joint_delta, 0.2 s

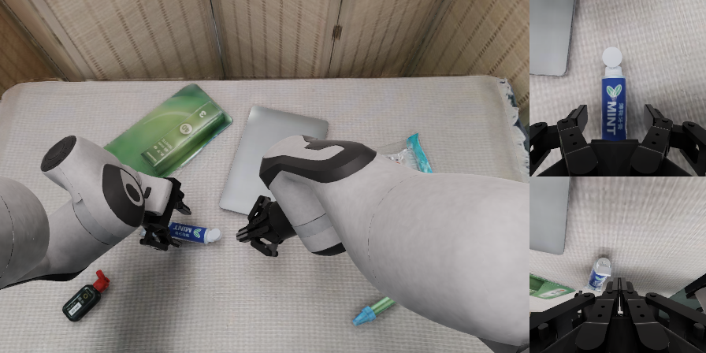R joints 0 7 24 -149 78 138 -9, 357 30 104, -10 70 -70, -99 -14 0, 1. L joints 2 4 -7 -153 -41 148 87, 383 178 70, -7 -35 -93, -98 18 1, 64. Camera 152 -39 863, 41 4 -91, 2 -100 -3

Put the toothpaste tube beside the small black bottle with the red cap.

R522543513532521539501499 L489550486509464549523499
